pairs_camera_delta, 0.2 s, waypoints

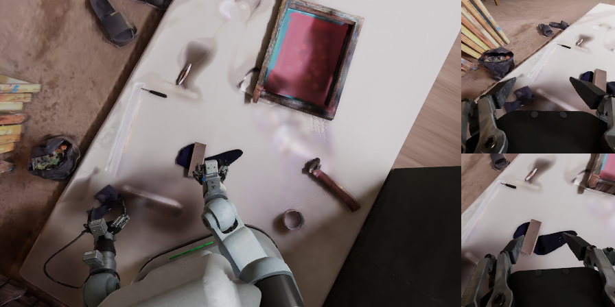R -81 33 1156, -16 -49 85, 98 -17 8, 80. L -426 175 1077, -19 -75 64, 97 -22 2, 101. Camera 1321, 0 -7 -100

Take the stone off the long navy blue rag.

R: position x=-19 y=-2 z=+22 rotation rx=-6.1 ry=+1.5 rz=+6.5 grip=+1
